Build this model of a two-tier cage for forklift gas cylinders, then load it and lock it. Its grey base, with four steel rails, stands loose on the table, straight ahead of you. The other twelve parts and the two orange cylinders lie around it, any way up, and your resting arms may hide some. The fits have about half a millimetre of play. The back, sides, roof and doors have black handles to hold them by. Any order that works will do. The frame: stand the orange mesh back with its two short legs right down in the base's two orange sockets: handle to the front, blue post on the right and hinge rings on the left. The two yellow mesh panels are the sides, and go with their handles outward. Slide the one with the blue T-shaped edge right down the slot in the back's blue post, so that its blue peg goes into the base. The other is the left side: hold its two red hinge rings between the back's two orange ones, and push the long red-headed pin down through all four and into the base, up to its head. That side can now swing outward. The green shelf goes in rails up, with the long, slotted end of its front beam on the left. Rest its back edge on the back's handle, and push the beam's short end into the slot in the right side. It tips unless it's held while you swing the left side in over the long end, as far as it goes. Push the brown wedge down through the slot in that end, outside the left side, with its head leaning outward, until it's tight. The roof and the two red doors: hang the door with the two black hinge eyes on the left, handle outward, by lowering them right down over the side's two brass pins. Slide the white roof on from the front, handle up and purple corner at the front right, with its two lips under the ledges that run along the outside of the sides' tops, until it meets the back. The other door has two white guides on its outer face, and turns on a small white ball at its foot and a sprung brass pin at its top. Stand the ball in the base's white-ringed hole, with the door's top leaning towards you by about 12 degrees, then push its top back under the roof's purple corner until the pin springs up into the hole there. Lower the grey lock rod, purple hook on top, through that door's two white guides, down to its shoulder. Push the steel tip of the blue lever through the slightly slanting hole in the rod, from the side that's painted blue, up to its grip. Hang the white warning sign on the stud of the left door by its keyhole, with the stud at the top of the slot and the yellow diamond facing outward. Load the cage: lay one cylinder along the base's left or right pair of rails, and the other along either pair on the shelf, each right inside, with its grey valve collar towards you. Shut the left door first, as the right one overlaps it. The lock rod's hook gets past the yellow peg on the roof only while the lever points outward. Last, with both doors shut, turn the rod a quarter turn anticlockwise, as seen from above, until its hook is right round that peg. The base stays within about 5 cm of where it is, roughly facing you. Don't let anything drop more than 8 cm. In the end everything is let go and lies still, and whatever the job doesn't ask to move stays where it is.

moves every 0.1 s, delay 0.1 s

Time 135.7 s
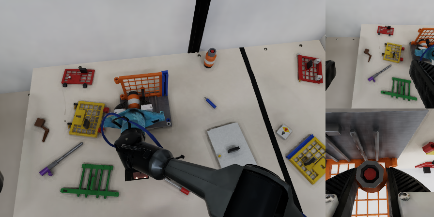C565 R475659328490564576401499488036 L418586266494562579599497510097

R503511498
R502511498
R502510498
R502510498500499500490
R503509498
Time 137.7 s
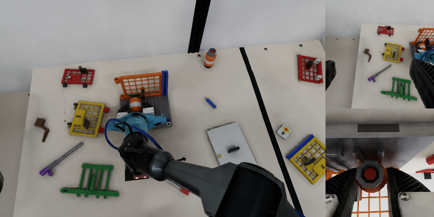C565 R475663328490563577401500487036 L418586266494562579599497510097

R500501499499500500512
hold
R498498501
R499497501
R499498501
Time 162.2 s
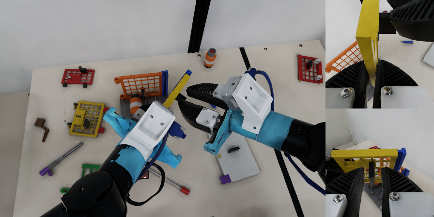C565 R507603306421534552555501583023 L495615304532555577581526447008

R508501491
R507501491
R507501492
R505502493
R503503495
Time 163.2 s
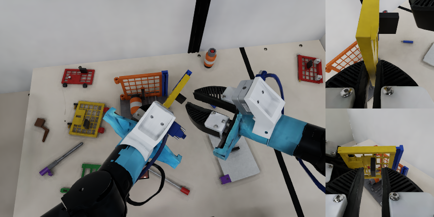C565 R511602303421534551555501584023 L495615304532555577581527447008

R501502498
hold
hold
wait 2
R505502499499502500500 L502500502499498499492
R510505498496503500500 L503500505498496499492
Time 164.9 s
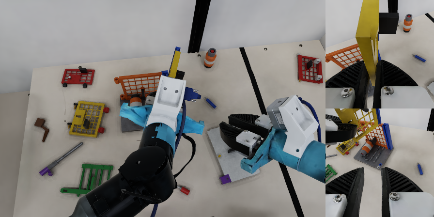C565 R531615296437553556576525561023 L498616315509559581597512481008

R516513491491509501500 L505501508500486494492
R513511492492508501500 L505502509501484494492
R511509494493506500500 L506503509501482493492
R507506496496504500500 L504504510502485494492
R504503499 L502505509501489495492
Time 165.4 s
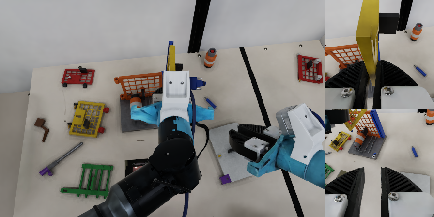C565 R537619293443560556581532549021 L500617319496558581600504502008

L500505508501492497492
L499504508501493498492
L499504508501495498492
L499505508501497499492
L500503507
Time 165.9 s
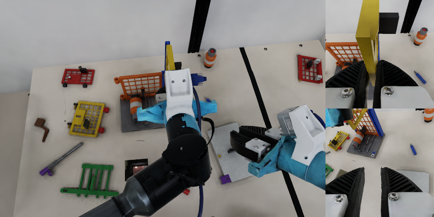C565 R537620292444560557582532548021 L501620321491558581599500510008

L500501505
L500500504
L500499503
L500499503
L500499503
L500499502
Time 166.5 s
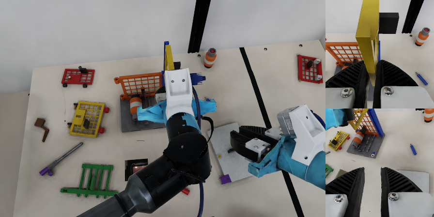C565 R537620292444560557582532548021 L501621322490557581599501511008

hold
hold
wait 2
L500501500
L499502500
L499504499
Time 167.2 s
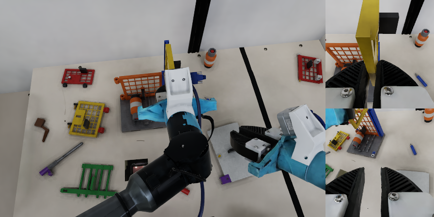C565 R537620292444560557582532548021 L501620323490557582599500512008

L499506499
L498508498
L499510498
L500509498
L501507498
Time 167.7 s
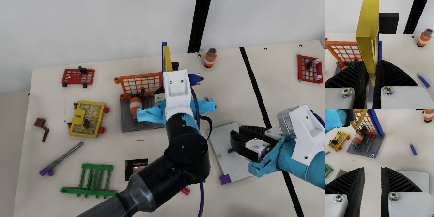C565 R537620292444560557582532548021 L500622323489557582599500513008

L502505498
L502503498
L502502498
L502502498
L502502499
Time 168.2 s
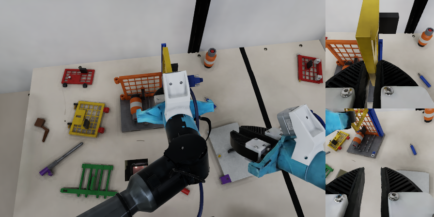C565 R537620292444560557582532548021 L500623322489557581599500513008

L501501499
hold
hold
hold
L500498499
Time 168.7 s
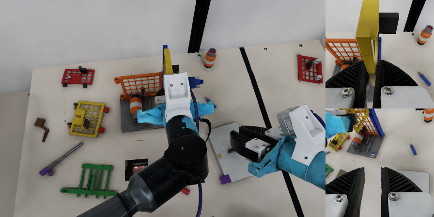C565 R537620292444560557582532548021 L500624322490557581599501512008

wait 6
L499501502
L498501503
L499501502
hold
L500502501
L500504501
L501506501
L501507501
L501507501
L501507501
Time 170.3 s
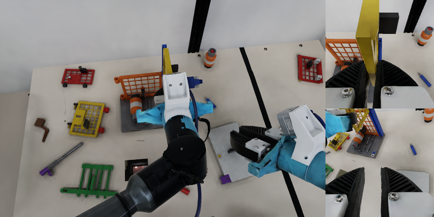C565 R537620292444560557582532548021 L500624323490556582599500512008

L501507500
L501507500
L501507500
L501507499
L501507499
L501506499
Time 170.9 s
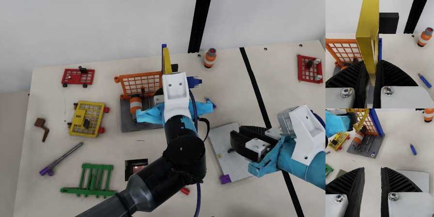C565 R537620292444560557582532548021 L500624323490556582599500512008

L501506499
L501505499
L501505499
L501505499
L501505499
L501504499
L501504499
L500504499
L500504499
L500504499
L500503499
L500503499
L500502499
L499500499
L500498499498500500492
L500495499497500500492
L501493499497500500492
L500494499497500500492
L499494500
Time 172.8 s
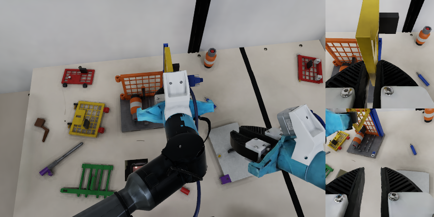C565 R537620292444560557582532548021 L501624323492558581599499511008

L498496500
L497491502
L497485503503499501492
L496485503503499501492
L498485503503499500492
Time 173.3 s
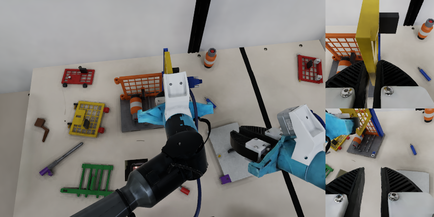C565 R537620292444560557582532548021 L500627322491562578599501511008

L499486503
L499488502
L499492502
L499494501
L499496501
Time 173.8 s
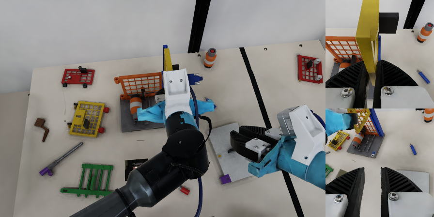C565 R537620292444560557582532548021 L500625323491560579599500512008

L500497500
L500497500
L500498500
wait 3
L501498498501501500492
L502498496503501500492
L502499496
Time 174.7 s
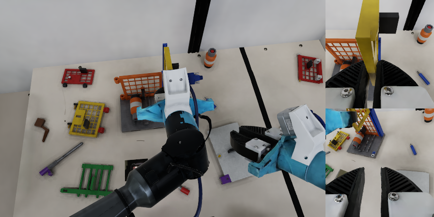C565 R537620292444560557582532548021 L500623323490559580599500512008

L502503496
L501506497
L501508498
L501510498
L502511498
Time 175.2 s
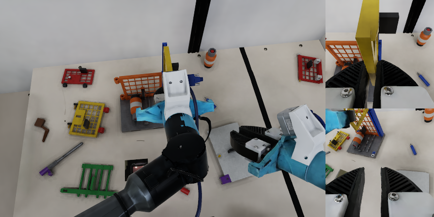C565 R537620292444560557582532548021 L500622323490557581599500512008

L502512498
L503511498
L504509499
L505508499
L505507499
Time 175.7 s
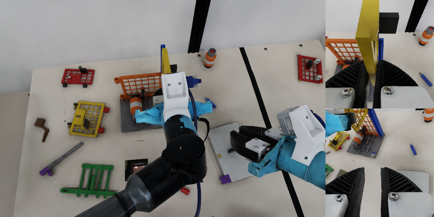C565 R537620292444560557582532548021 L499624322489557581599501513008

L504507499
L504507499
L504507499
L503506499
L502505498
L501505498
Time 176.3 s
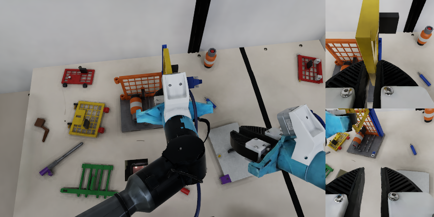C565 R537620292444560557582532548021 L500624322490557582599500512008

L500503499
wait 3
L500504500
L499508501
L499514501
L499518501
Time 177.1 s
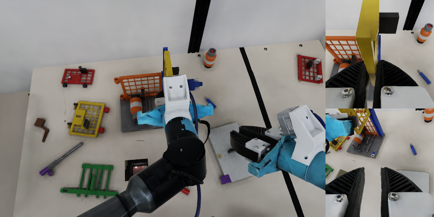C565 R537620292444560557582532548021 L500627322491558581599500511008

L499520502
L498519503
L498519503
L498520503
L498521504
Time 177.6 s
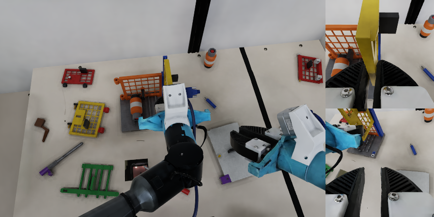C565 R537620292444560557582532548021 L500635322491558581599500511008

L498521504
L498521503
L498521503
L498520503
L498519503
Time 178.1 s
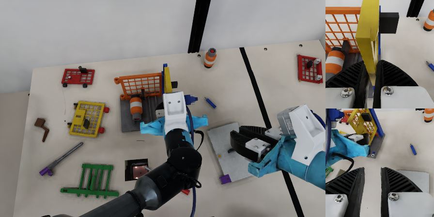C565 R537620292444560557582532548021 L500643322491558581599500511008

L499513503
L499510503
L499508503
L499508503
L499508503
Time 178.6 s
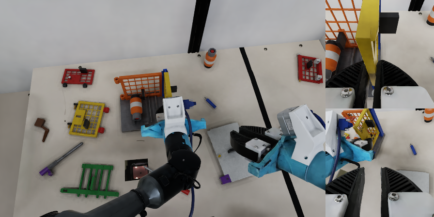C565 R537620292444560557582532548021 L501649322491558581599499511008

L498506503
L498506503
L499506503
L499505502
L499503502
